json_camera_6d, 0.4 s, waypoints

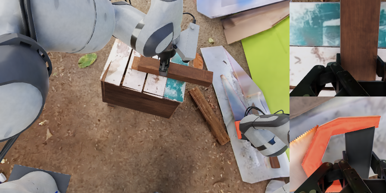R 574 221 1071, 1 31 95, -16 94 -30, 41. L 85 -114 795, 9 41 91, -22 90 -39, 55. Camera 732, 18 -31 -93
{"right": {"position": [0.574, 0.221, 1.071], "rotation": [0.987, 0.149, -0.060, -0.161, 0.940, -0.302], "gripper": 0.041}, "left": {"position": [0.085, -0.114, 0.795], "rotation": [0.972, 0.164, -0.168, -0.218, 0.896, -0.387], "gripper": 0.055}}

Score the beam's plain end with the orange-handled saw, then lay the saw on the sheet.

{"right": {"position": [0.584, 0.224, 1.087], "rotation": [0.986, 0.148, -0.074, -0.163, 0.944, -0.286], "gripper": 0.000}, "left": {"position": [0.085, -0.114, 0.795], "rotation": [0.972, 0.164, -0.168, -0.218, 0.896, -0.387], "gripper": 0.015}}
